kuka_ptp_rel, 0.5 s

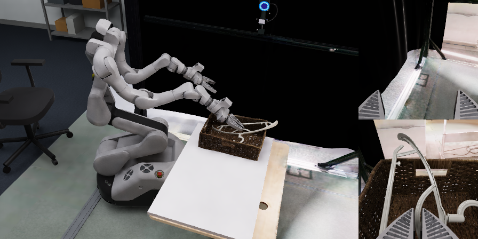R joints -41 7 -1 -79 18 -48 -35, 649 -237 104, 78 -24 -57, -34 -94 -6, 10. L joints 67 0 0 -123 0 67 1, 520 224 127, 86 0 -52, 0 -100 0, 118. Base. Camera 302 -1860 1272, -1 83 -56, 100 1 0

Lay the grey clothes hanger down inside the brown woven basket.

R: PTP_REL {A1 -0.03, A2 0.00, A3 -0.01, A4 0.04, A5 0.33, A6 0.02, A7 0.00}
R: GRIP(0.0)
